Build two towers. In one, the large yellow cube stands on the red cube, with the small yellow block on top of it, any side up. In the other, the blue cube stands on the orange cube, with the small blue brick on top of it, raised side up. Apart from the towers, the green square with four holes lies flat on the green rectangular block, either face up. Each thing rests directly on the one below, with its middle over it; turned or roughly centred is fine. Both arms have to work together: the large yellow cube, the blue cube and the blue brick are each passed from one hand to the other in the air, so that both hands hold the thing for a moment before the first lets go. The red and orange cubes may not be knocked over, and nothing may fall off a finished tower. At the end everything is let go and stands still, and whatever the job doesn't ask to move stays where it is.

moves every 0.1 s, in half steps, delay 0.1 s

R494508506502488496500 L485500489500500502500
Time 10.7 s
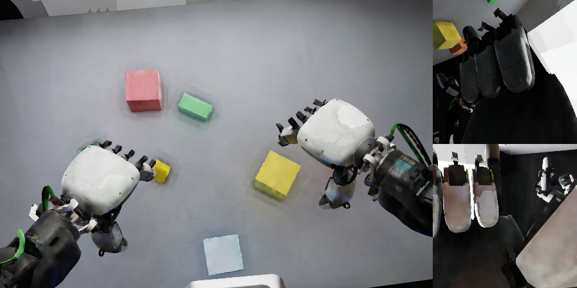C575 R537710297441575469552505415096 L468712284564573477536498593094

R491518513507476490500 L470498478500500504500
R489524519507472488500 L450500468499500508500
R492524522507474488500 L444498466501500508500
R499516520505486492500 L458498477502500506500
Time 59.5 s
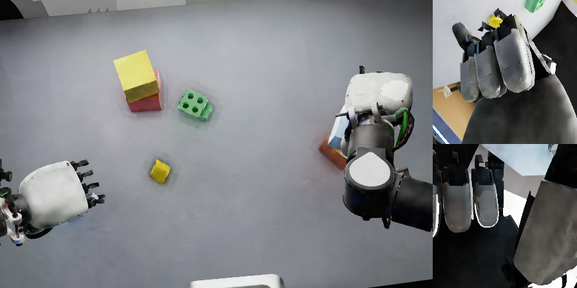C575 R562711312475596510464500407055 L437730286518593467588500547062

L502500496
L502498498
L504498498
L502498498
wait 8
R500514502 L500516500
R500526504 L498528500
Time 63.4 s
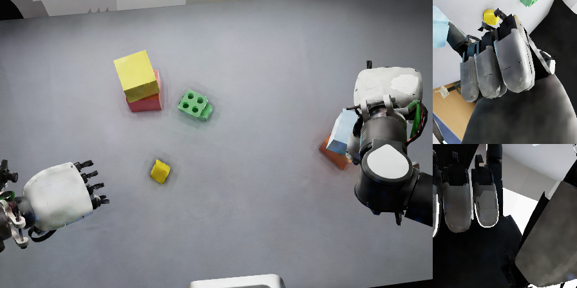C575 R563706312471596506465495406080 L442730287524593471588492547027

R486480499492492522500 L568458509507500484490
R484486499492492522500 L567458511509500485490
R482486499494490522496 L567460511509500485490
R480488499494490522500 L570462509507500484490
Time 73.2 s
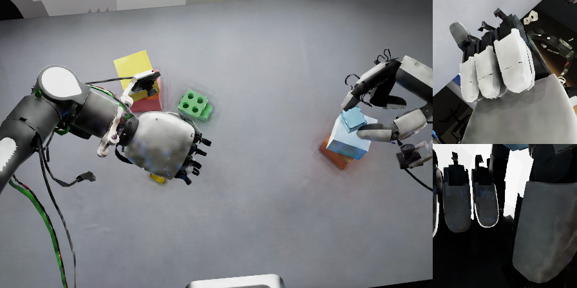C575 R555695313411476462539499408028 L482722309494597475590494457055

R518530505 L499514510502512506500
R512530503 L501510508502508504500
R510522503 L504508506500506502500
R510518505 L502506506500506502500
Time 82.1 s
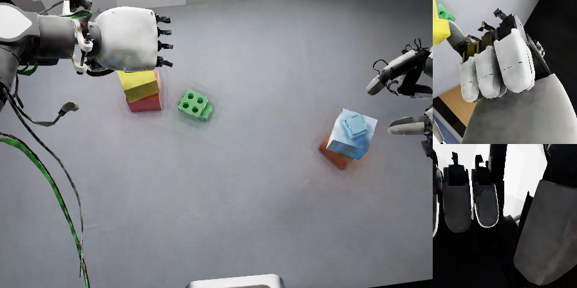C575 R567697318411475462539500408050 L467707343503597475599500512028

L504510498500498500534
L504504500500498498534
L502502500500500498527
L498502498500500500516
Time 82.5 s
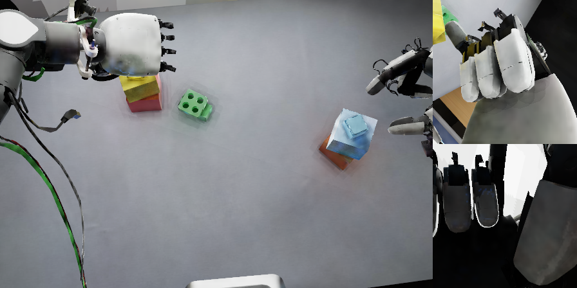C575 R567697318411475462539500408050 L468709343503597475599500513043

L496472500500500502510
L498444500500500500508
L491424519502500498506
L479422535502500498505
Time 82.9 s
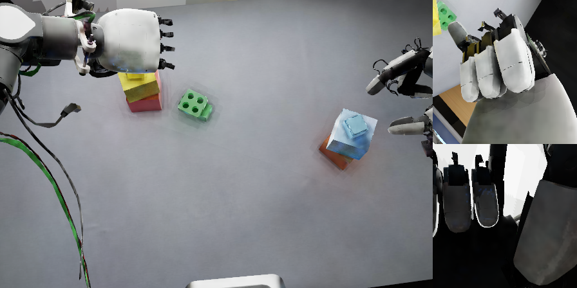C575 R567697318411475462539500408050 L467704343502596474599501512051

L471440542500498500505
L477452540500498498505
L490476523
L499492510
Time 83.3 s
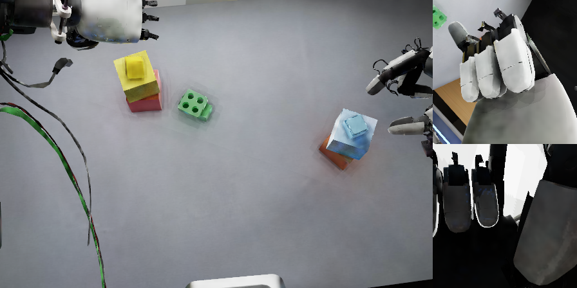C575 R567697318411475462539500408050 L462693349503597474599500513052

hold
hold
hold
hold
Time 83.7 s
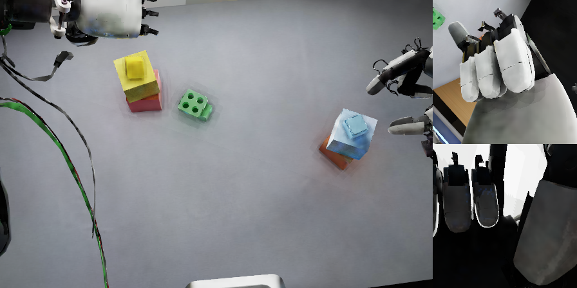C575 R567697318411475462539500408050 L463692350503597474599500513052

hold
hold
hold
hold
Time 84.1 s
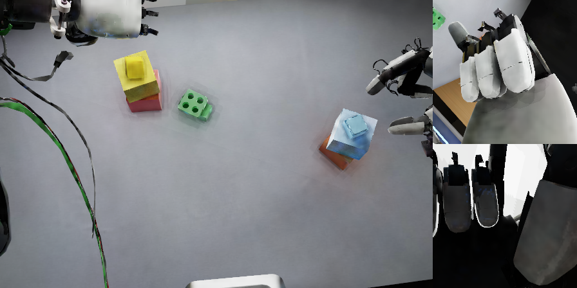C575 R567697318411475462539500408050 L463692350503597474599500513052

hold
hold
hold
hold
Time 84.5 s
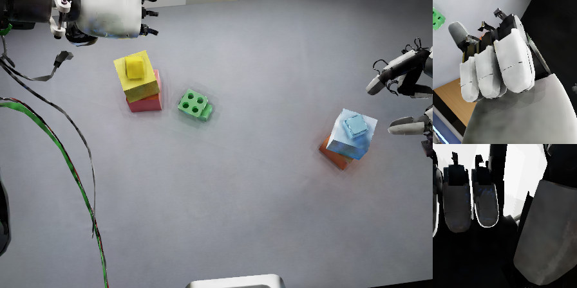C575 R567697318411475462539500408050 L463692350503597474599500513052

hold
hold
hold
hold
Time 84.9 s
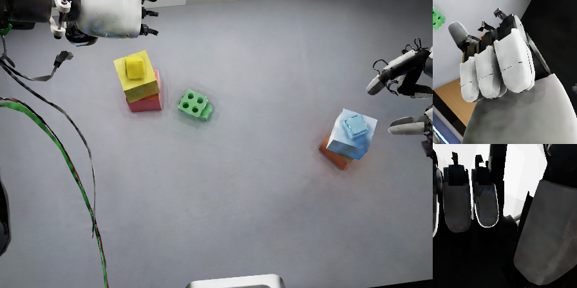C575 R567697318411475462539500408050 L463692350503597474599500513052

done
